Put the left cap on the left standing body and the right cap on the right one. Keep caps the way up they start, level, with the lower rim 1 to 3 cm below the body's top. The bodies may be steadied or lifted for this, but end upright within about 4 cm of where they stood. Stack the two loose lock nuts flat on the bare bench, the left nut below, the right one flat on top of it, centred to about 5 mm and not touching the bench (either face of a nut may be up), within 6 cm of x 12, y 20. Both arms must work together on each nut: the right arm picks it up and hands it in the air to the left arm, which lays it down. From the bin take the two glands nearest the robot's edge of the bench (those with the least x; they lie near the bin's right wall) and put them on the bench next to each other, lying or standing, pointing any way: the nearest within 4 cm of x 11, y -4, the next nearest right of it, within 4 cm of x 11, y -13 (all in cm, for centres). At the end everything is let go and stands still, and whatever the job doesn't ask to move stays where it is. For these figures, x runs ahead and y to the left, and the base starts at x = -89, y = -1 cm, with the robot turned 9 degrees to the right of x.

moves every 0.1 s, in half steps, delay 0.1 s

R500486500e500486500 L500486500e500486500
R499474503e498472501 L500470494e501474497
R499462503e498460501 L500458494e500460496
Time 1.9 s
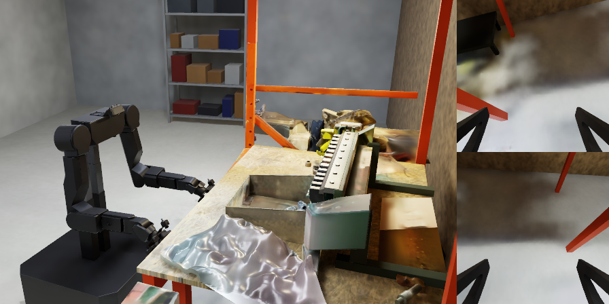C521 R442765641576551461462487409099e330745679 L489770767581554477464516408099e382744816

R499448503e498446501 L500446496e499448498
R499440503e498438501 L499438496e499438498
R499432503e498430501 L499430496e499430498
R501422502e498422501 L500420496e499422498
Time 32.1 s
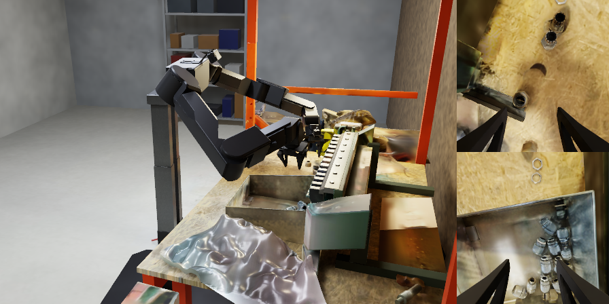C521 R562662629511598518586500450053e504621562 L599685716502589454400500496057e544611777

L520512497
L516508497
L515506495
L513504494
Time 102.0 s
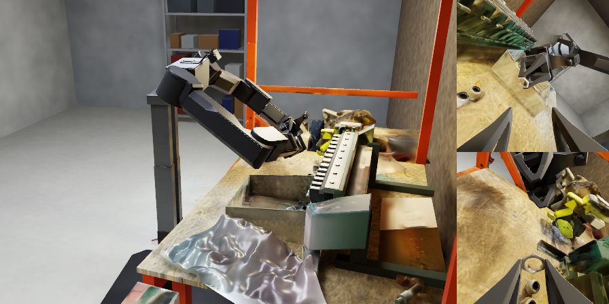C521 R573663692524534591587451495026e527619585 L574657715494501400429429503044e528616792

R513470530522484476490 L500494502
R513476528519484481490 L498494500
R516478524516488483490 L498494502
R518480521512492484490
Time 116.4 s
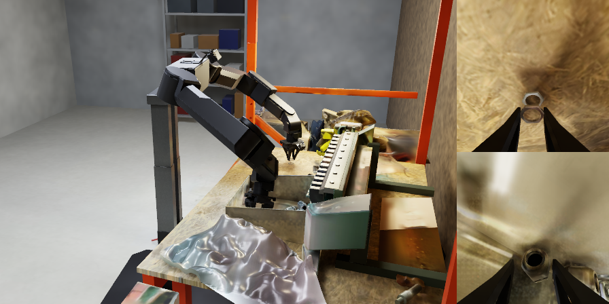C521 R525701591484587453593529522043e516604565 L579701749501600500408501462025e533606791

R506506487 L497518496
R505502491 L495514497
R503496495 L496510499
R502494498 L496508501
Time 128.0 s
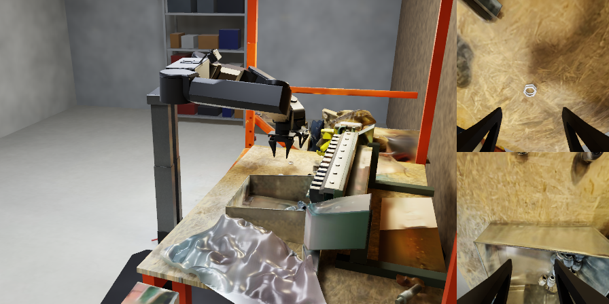C521 R554663658496600492594501467047e539578595 L580683742499600500407499463068e534600793

R480496436500500500494
R476498415500504502500
R485498434
R481500442
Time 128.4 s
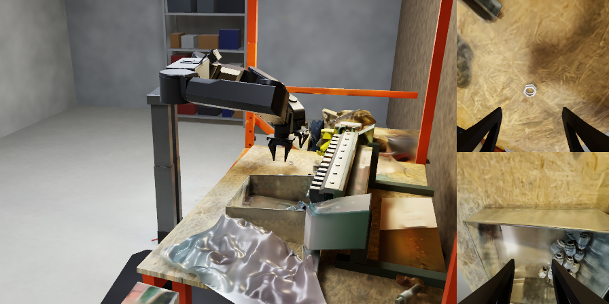C521 R551663647496600492594501465042e533576585 L580683742499600500407499463068e534600793

R478502439498500500500
R474504417
R482504436
R481506442500504500500e461508449
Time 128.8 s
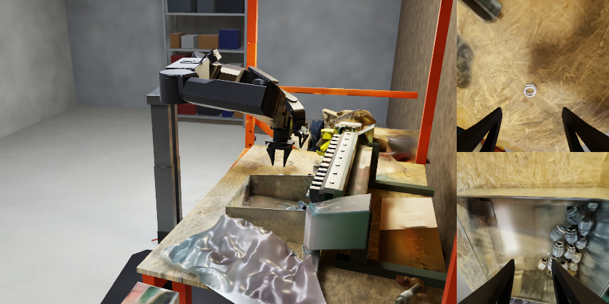C521 R549663635496600492593500464042e527575576 L580683742499600500407499463068e534600793

R478508437e454512443
R471510420500506502500
R477510443499506504500
R476512449
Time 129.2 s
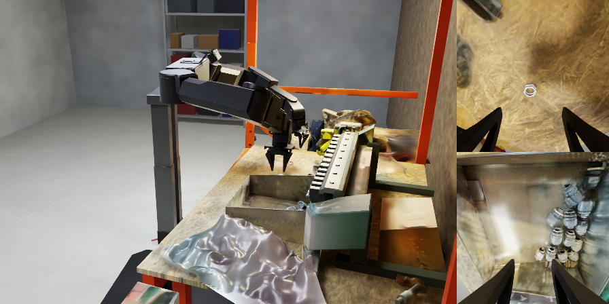C521 R547664623497600491592499462042e519576566 L580683742499600500407499463068e534600793

R476514437500502502500e448516452
R472516415498508502500e431520438
R476514441500508502500
R484518448
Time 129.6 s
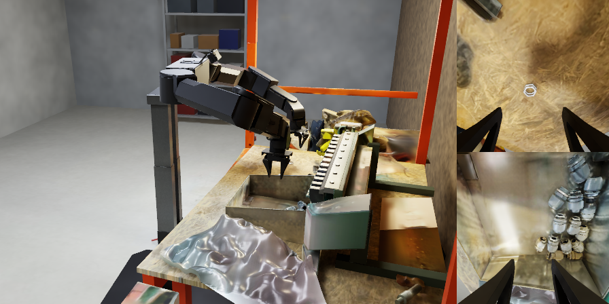C521 R543666612496600491592500461042e511578558 L580683742499600500407499463068e534600793

R485526442500504500500
R478534425498510502500
R476530441497508505500e459522472
R479530461499506504500e470528479
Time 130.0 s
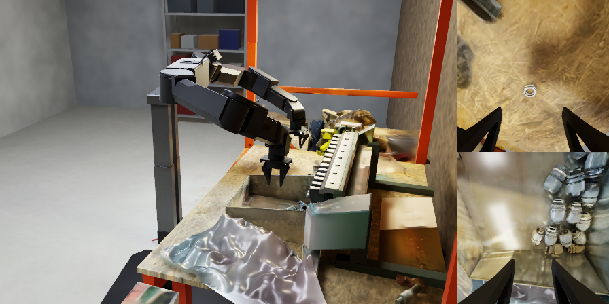C521 R542670602497600491591499460042e504579554 L580683742499600500407499463068e534600793

R487532470
R488530463
R486524466498506500500
R483522472
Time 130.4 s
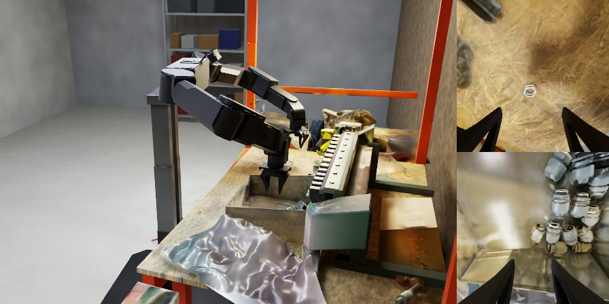C521 R541674598497600492591500459042e501583551 L580683742499600500407499463068e534600793

R482520477
R484520476
R484520476e482518491
R484520474497504505500e482518491
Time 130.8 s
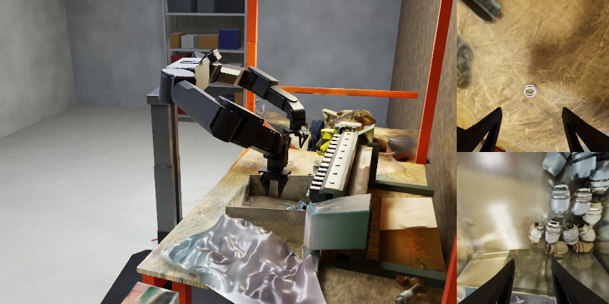C521 R540677595497600492591499458042e500584551 L580683742499600500407499463068e534600793

R486518478498506502500
R491510483
R490506485
R490504487
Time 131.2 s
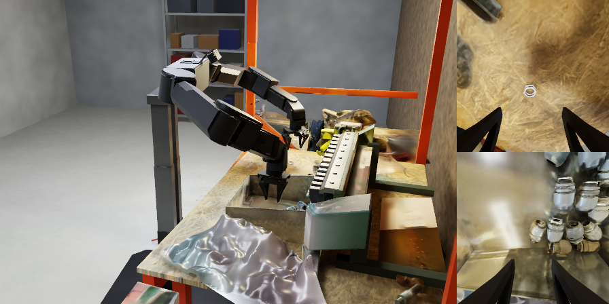C521 R539679594496600491590500457042e499586550 L580683742499600500407499463068e534600793

R490504487
R490504489
R490504489
R491504493
R495500497
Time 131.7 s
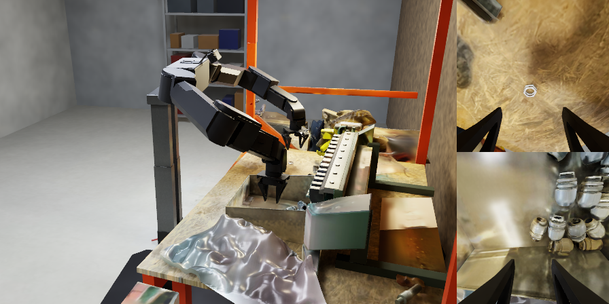C521 R538680592496600491590500457042e498587550 L580683742499600500407499463068e534600793

hold
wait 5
R503528495506504499500
R507558491510508496500
R503554483504508499500
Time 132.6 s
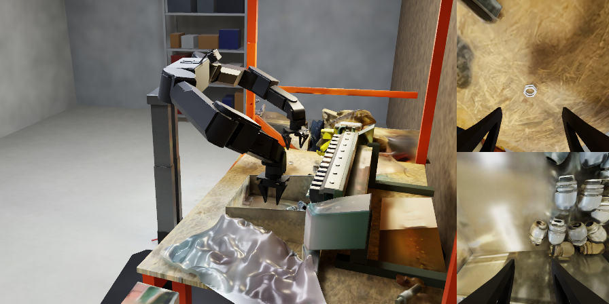C521 R539683592497600495589500455042e497588549 L580683742499600500407499463068e534600793

R499544492
R498542502
R495532509
R495526509
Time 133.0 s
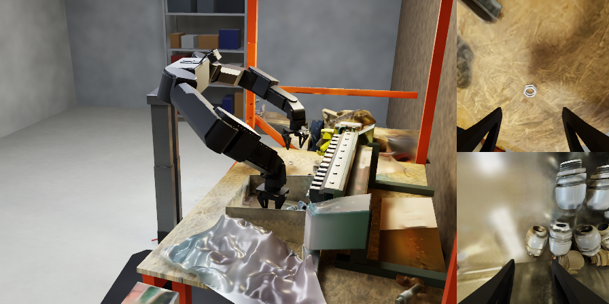C521 R538692590498600496588500452042e498593550 L580683742499600500407499463068e534600793

R505522505
R503526504
R501524506
R503520506
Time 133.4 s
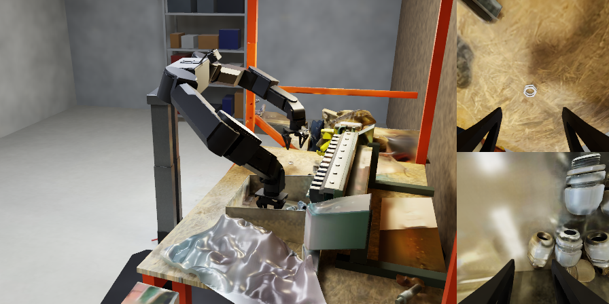C521 R538697590498600496588500452042e499595551 L580683742499600500407499463068e534600793

R503518506e507516507
R503520504e505518507
R507518505
R507512505
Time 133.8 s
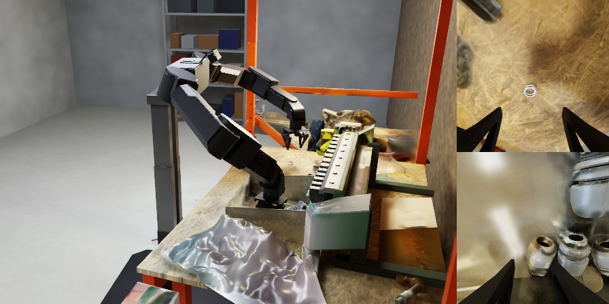C521 R537700589498600496588500452042e499598551 L580683742499600500407499463068e534600793

R509512509
R509514509
R509514507
R507508507
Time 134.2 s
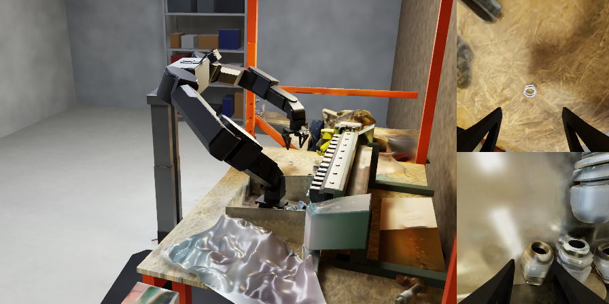C521 R538703589498600496588500452042e500599552 L580683742499600500407499463068e534600793

R507502505
R505500507
R506500509
R506500509
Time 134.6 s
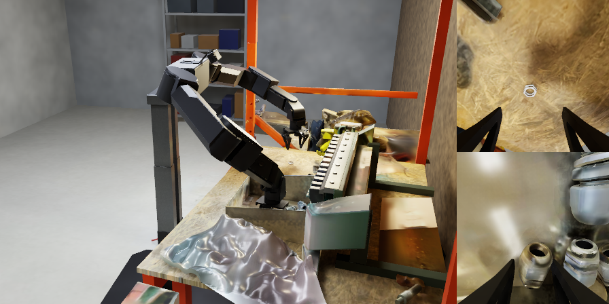C521 R538703589497600496588500452042e501600553 L580683742499600500407499463068e534600793

R506500509
R503500506
hold
hold
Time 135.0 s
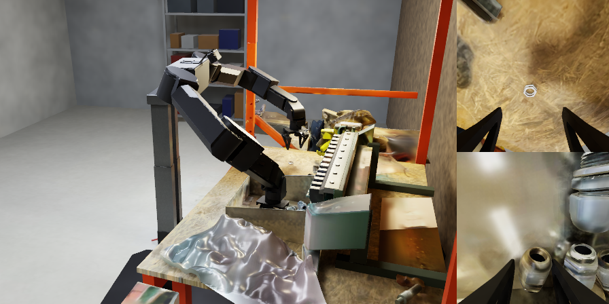C521 R539704590498600496588500452042e502600553 L580683742499600500407499463068e534600793

hold
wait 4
R500498500500500500460
R500498500500500500460
R500498500500500500468
